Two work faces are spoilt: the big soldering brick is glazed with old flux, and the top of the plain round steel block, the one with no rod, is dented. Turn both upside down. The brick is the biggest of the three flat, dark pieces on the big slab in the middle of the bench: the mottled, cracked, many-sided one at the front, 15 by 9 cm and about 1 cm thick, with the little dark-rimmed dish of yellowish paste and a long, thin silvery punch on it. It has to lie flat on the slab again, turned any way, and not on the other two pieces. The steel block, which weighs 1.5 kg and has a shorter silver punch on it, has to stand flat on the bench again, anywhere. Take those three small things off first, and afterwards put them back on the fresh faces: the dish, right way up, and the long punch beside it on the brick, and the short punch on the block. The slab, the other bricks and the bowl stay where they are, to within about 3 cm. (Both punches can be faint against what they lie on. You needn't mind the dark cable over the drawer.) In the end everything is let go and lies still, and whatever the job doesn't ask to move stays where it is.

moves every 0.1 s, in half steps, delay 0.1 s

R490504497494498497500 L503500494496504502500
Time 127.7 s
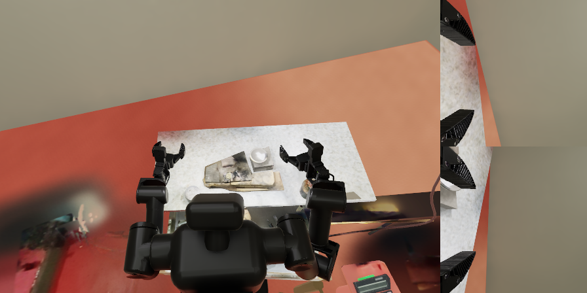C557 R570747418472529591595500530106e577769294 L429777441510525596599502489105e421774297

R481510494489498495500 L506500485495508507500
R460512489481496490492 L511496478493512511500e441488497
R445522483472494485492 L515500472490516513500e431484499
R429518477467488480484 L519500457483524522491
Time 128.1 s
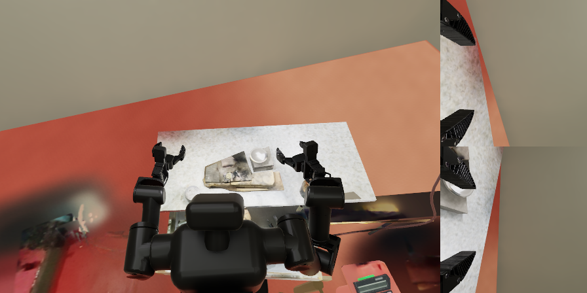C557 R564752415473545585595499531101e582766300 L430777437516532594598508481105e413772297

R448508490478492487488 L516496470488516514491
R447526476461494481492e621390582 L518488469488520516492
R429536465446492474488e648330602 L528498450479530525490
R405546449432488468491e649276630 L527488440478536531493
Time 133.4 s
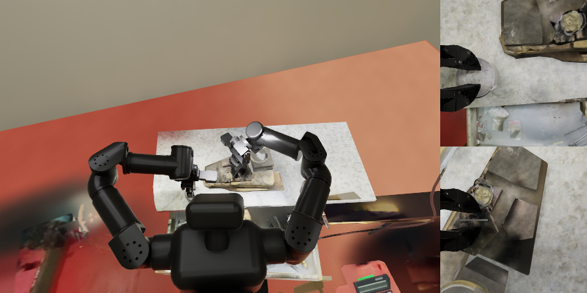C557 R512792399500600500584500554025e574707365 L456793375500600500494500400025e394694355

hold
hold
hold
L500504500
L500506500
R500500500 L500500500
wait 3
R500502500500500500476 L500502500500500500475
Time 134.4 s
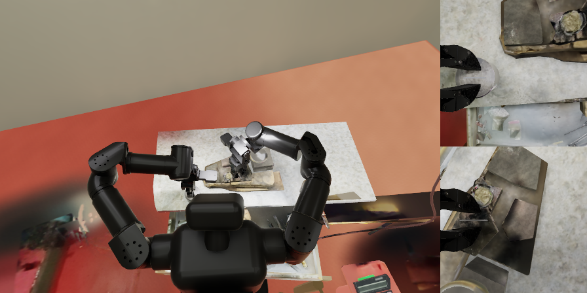C557 R512792399500600500584500554025e574707366 L456793375500600500494500400025e394694355

R500502500500500500476 L500504500500500500475
R502502502500500500484 L500504500500500500483
Le504492501
Le504492501
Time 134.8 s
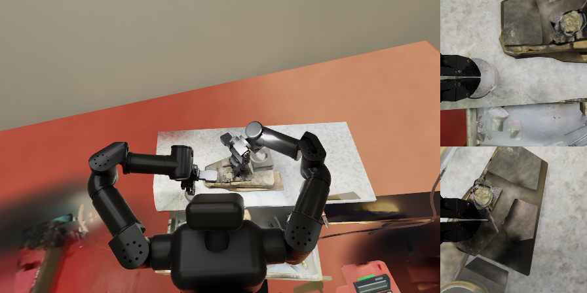C557 R512792399500600500584500554002e574707366 L456793376500600500494500400001e394694355

hold
hold
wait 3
R497482494 L495478505500498500499
R495462491 L489456509500494500499
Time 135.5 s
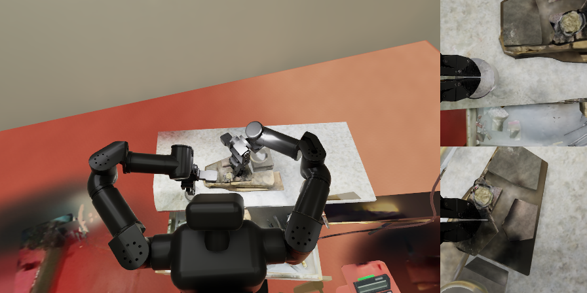C557 R512792399500600499584500554002e575706365 L456793375500600499494499400002e394692355

R479460458502506502499 L462456549502480500499
R465474430502510500499 L438472580502468500499e477472479
R455490399498508500499 L425508594502462502499e482494486
R452496393500508500499 L429534590502464502499
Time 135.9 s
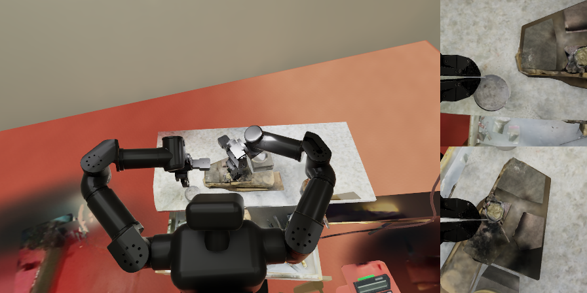C557 R507786389500600500587500549002e578705364 L448787386500600500509500400002e391689352

R462530408498508500499e504502498 L456564548500478500499
R468560423498506502499e492514503 L481582512498490500499
R489568461 L497568494
R495566478 L500544496
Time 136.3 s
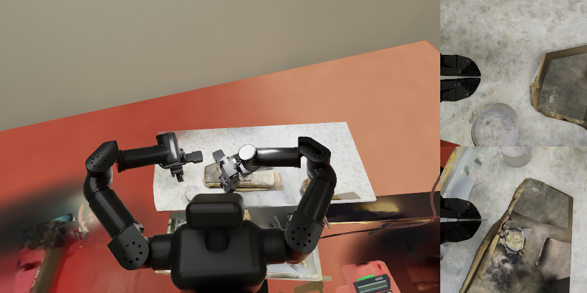C557 R500793374499600501590500544002e579706364 L440799395500600500523500403002e391694353

R499550494 L500518500
R499534494 L500506498
R500514496
R500504496e494494503
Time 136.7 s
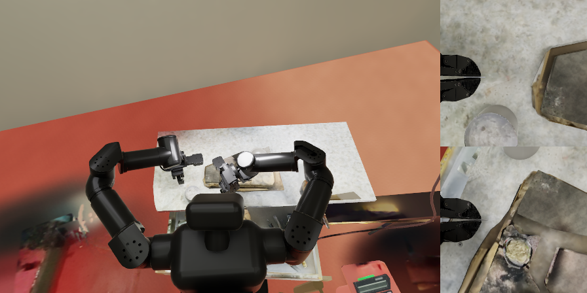C557 R500803373500600501590500544002e577711364 L440803394500600499523499403002e391697354

Re495490505
hold
hold
R498498498
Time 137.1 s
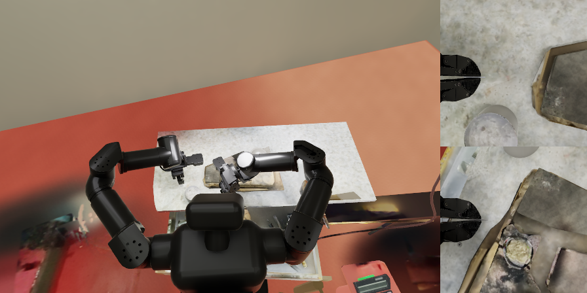C557 R500803373500600501590500544002e577710364 L440803394500600499523500403002e391697354

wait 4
R500498500500500500515 L500500500500500500515
R500498500500500500515 L500498500500500500515
R500496500500500500512 L500496500500500500512
R500496500500500498505 L500494500500500500505
R500474502 L500474500
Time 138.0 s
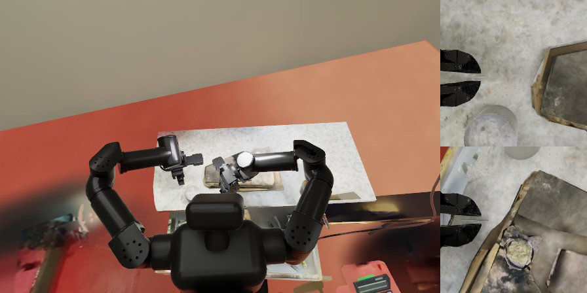C557 R499802372500600500590500544014e577709364 L440803394500600499523500403014e391696354

R500454502 L500454500
R500424512 L507430495502502500511
R501406520 L514418484502504500511
R500412563502504502523e497438504 L525434471502506500530
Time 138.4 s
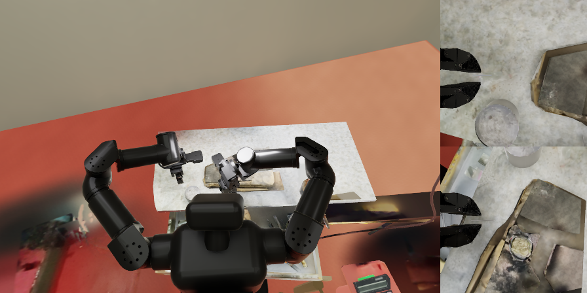C557 R500789373501600499590500544015e577703365 L441791392499600499522500402023e391692353

R502430596502506502523e481444508 L530458462500508502525
R504450608504510500534 L532476452498508502539
R502466596502510500523 L534482453500508502528e517476508
R501478570502506500522 L534488451500508502539e521472507
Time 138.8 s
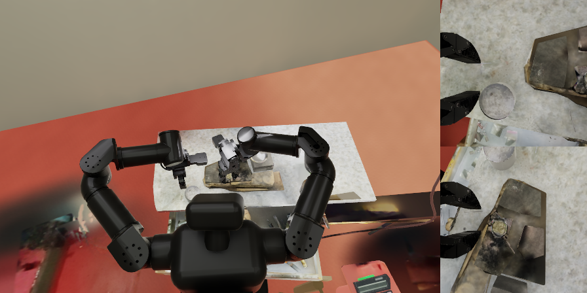C557 R500779389500600499592500540045e574695366 L446785385498600500518500402057e391688353

R501482552502504502513 L529488454500508502528
R499490524500502502507 L525490459498508502532
R501494510 L524490467500506502521
Re496486500 L514494480500504500513e516472502
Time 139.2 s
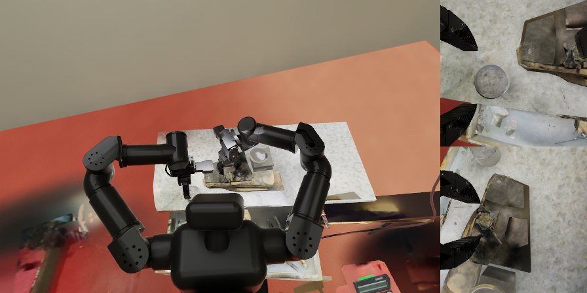C557 R500777397500600500593500538061e571694367 L452783376497600500514500401096e395685354

Re496486500 L505498491498502500505e508474499
L494498501
hold
hold
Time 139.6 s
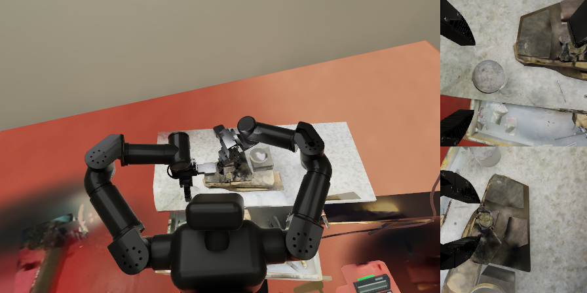C557 R500776397500600500592500538061e570693367 L453783374497600499512500401106e397682354

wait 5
R498522500
R498544500
R500564496
R500570496
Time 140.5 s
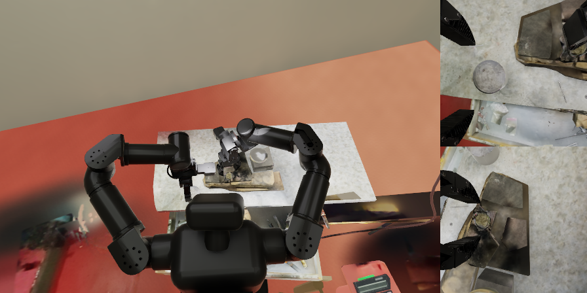C557 R500781398499600501592501538061e570695367 L453783375496600499512500401106e397682354

R500556496
R500540496
R500522500500500500461
R500512500500500498461e500518500
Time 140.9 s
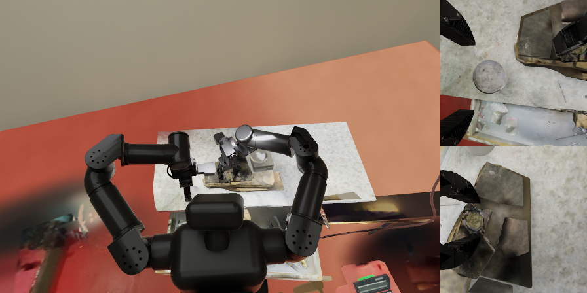C557 R499791397499600500592501538053e569700368 L453783374496600499512500401106e397682354

R500504500500500498470e500516500
R498502498500500500487
R500502498500500500488
R500502500500500500488
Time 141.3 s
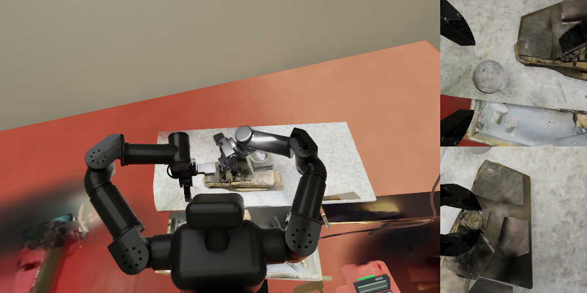C557 R500792397500600500593500538036e569702368 L453783374496600499512500401106e397682354

hold
R507480493
R514460484
R546462462
R573476438 Le509470495
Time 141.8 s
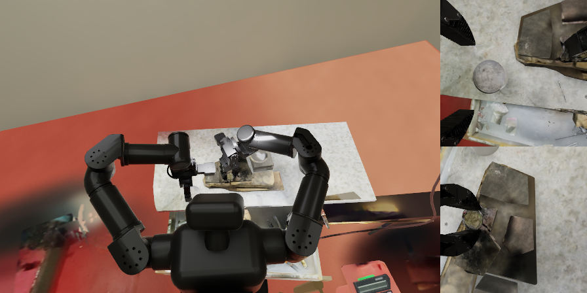C557 R503787393500600500593500538036e576700365 L453783374496600499512500401106e397681354

R592492418 Le511466495
R596498413 L496498502
R589520418 L508516499499500508500
R579538426 L514530500498500516500
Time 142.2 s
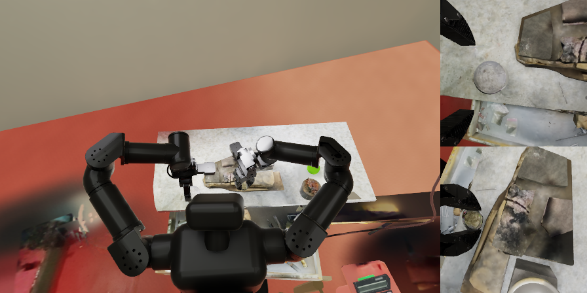C557 R520787379500600500593500538036e592700356 L453783375495600500512500401106e401678355

R546562450 L519550504496500529500e627496547
R517578478 L519564508495500539500e661510548
R503562492 L503568510498500534500
R501542496 L485568506499498526500
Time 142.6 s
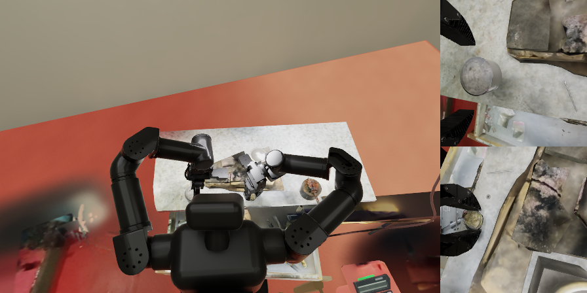C557 R528800371500600500592500538036e600705349 L458795375472596497511500401106e423682363

R500518500 L476552503500498514500
R502506500 L482536502
L487518510502498502460
L491508509502498502460
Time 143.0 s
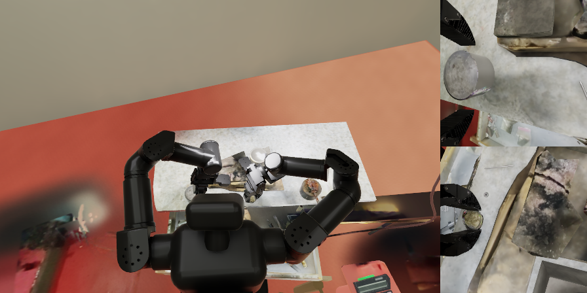C557 R528802371500600500592500538036e599706349 L455802374466594495511499401104e431688366

L493502511502498502460
L493502509502498500473
L495502505502498500483
L495500505502498500482
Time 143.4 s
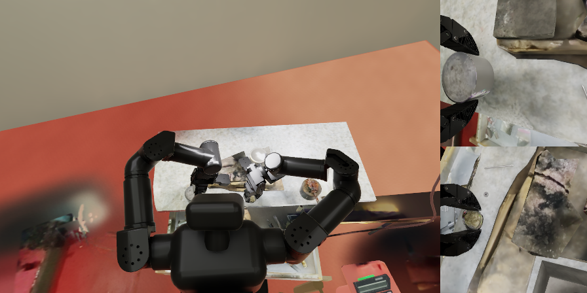C557 R528802371500600500593500538036e599706349 L455803375466594495512499401078e431688366

L495500505500500502482
L495500505
L495502505
L495500505
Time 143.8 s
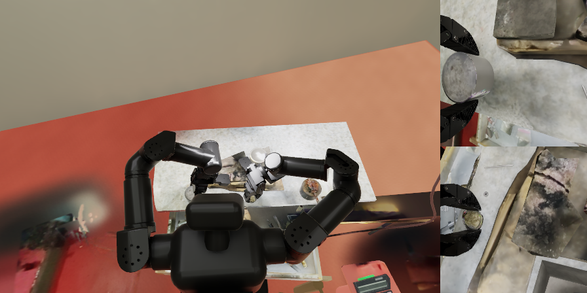C557 R528802371500600500593500538036e599706349 L455803375466594495512499401079e431688366

L495500505
L495500505
R500500500500500500524 L498492502502498498490
R500498500500500500524 L500484500
R500496500500500500519 L500476500503500490490
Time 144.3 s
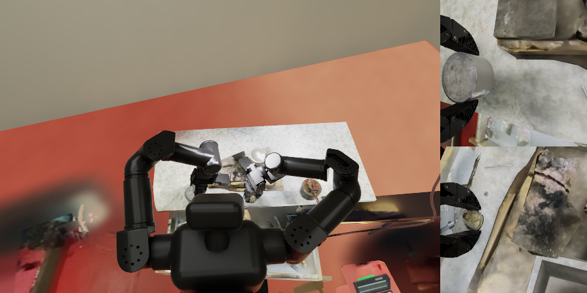C557 R528802371500600500593500538044e599706349 L455803374467594495512499401079e429687365

R500494500500500502507 L501470508506500481490
R498470500 L504470516508500471490
R498446500 L508474515507500463490
R499412510505496511500 L509474509506500453490
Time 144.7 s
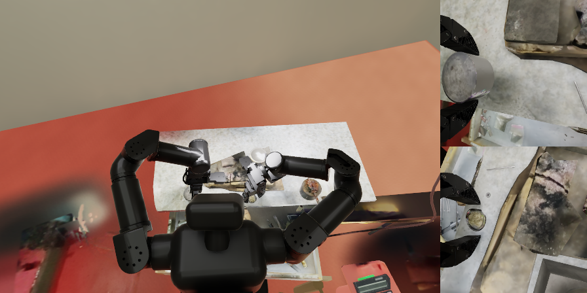C557 R528798371500600499593500538057e602704346 L455799374486599497512499401079e411685360

R504388516511494523500 L511474509509500446490
R507398527519492538509 L513474506511498442490
R506420532522490550509 L513474504509500442490
R514440529521490552512 L511476505509500442490
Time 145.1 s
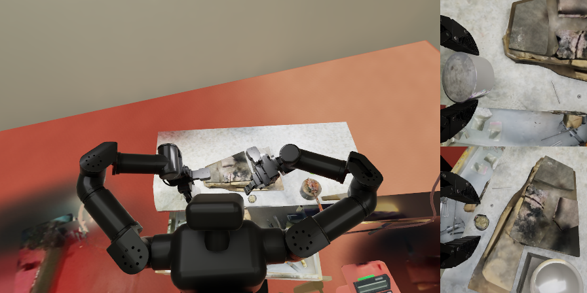C557 R528781374478597507588516544061e610699337 L457797374520598501512499401078e386688347

R514452529521490552508 L513478506509498442490
R515464526520490550511 L515480504507498443490
R514480514512494531508 L510486501504500465490e460542435
R512478515513494537506 L509486505506500465490e470540441
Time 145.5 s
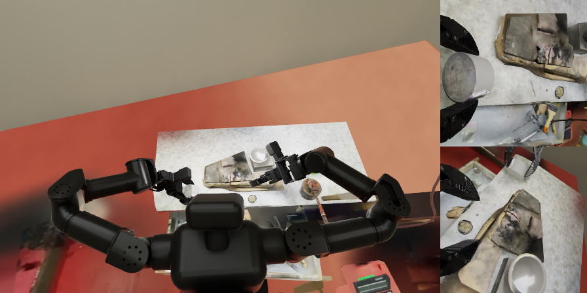C557 R530771380443581517574540554075e620700314 L457795374555583505513498401078e366699324

R507466523521488556509 L518478512512502448490
R521468526524490562508 L514478512511500440490
R521474524522490562512 L504490503505498447490
R521476524520488560509 L508488503506500451490
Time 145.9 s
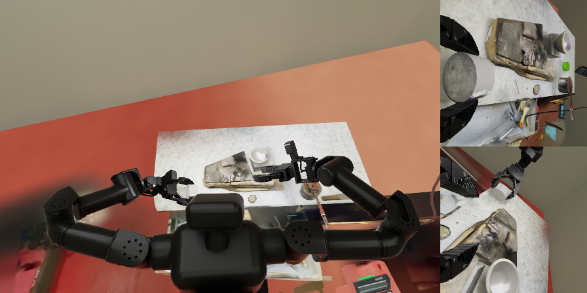C557 R530763386416550521549554568084e622701305 L459793375579561509512499401078e363706316

R523480525520488560512 L509488505507500459490
R522480530519488558509 L511490505506500467490
R517486524517488552510 L511492505505502477490
R515490522516490544507 L511492505506502483490
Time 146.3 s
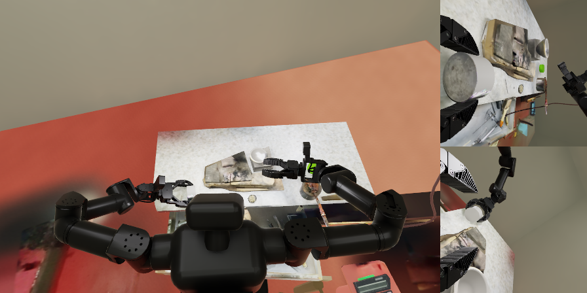C557 R534755391401504516516556581096e620706311 L459795374591540511513498401078e364713318

R510496515510494533507 L509494507505502489490
R505500511507496521500e483540528 L507500505
R505498505504496516500e488532516 L505498505
R505496505503498512500 L504496503
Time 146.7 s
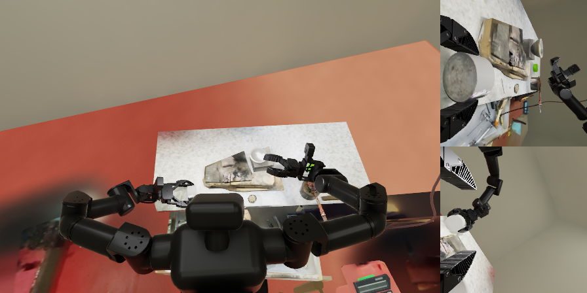C557 R536753394402481511499552586104e616713321 L460795375593535511512499401079e366716321

R502498504 L502496504
L502496504
L502496504
L502496504
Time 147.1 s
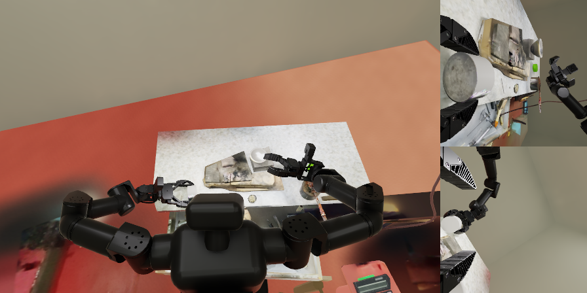C557 R536752395403478510497551586104e616715322 L460795375593534511512499401079e366716321

L502496504
L502496504
L502496504
L502496504
L500498500502500500524
L498502498502500500524
L498502498501500506521
L498504498498502514510
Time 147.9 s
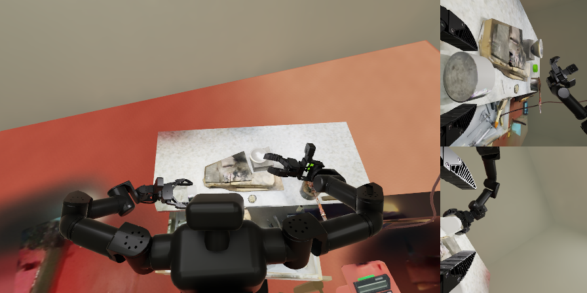C557 R536752395403478510497551586104e616715322 L460796375593536512513500401096e366715320

L500498500498502529500
L500496502497502543500
L500488504497502555500
L500486504496504565500
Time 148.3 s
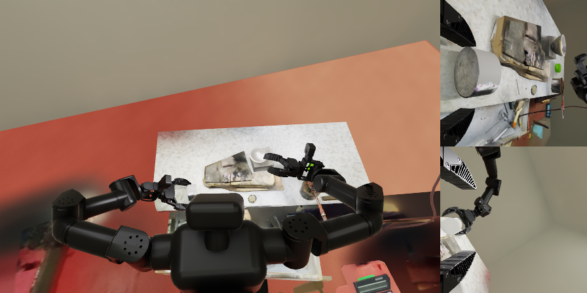C557 R536752395403478510497551586104e616715322 L458800374576564509514498401103e365707321

L500484504497504571500
L502484504495506571500e558446612
L502488502495508571500e594450637
L502488504495506571500
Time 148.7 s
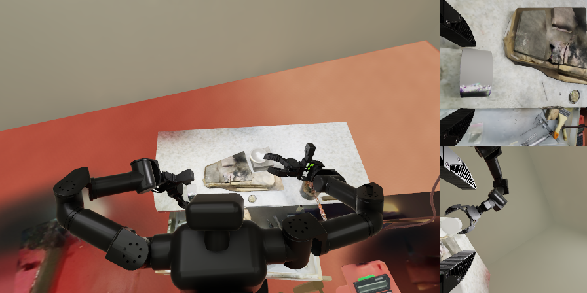C557 R536752395403478510497551586104e616715322 L455800374533594504514499401103e377697337

L499490504493506571500
L497490510495504571500
L500494512496502561500
L501498508494502551500
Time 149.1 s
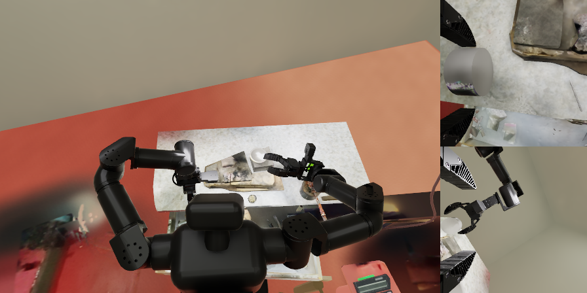C557 R536752395403478510497551586104e616715322 L454799373488599498512500401103e404691359

L495500509496500535500
L495500507499500522500e582468508
L495498505501498510460e548460500
L494492513504500503460
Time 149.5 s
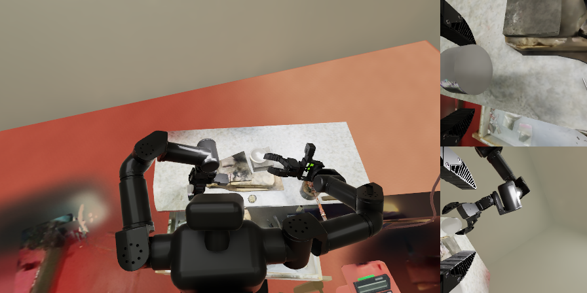C557 R536752395403478510497551586104e616715322 L454799373467594495512499401099e426689365

L493494511502500502462
L498500498498500500477
L498500496498498500483
L498500496500498500483
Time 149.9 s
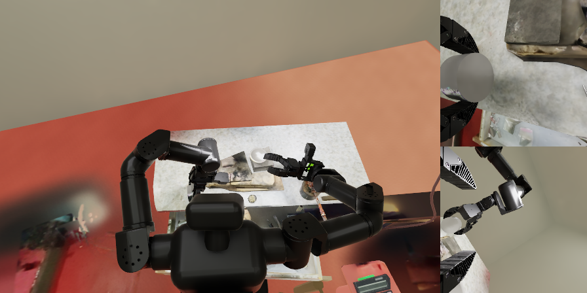C557 R536752395403478510497551586104e616715322 L453798375466594497512501401078e427687365

L498500496500500500483
hold
hold
hold
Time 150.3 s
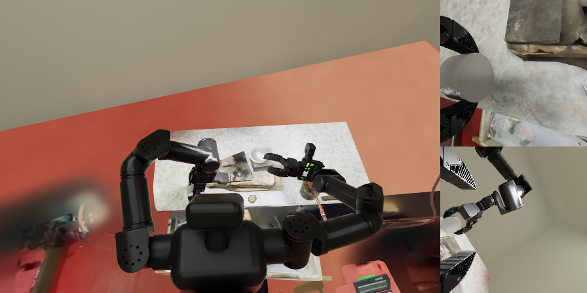C557 R536752395403478510497551586104e616715322 L453798375466594497512501401078e427686365

L500492500
L500486500500500498490
L502480504501500490490
L503474512506500481490e448462484
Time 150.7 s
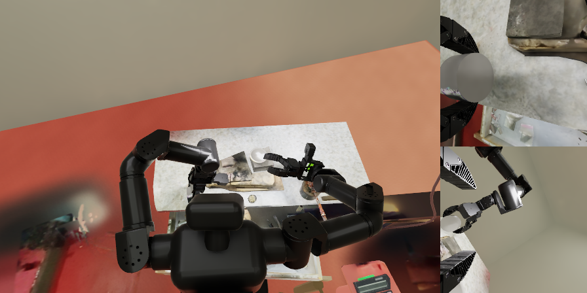C557 R536752395403478510497551586104e616715322 L453798372468594494512498401078e425686365

L508476519510500468490e414462474
L506480519511500462490
L506484515510500454490
L516484512509500446490
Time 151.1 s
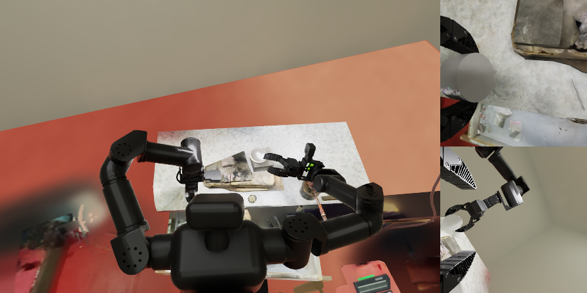C557 R536752395403478510497551586104e616715322 L454796373494600497512498401078e403684356

L516484514511500442490
L514486514513498442490
L511490511511498442490
L513492508511498442490
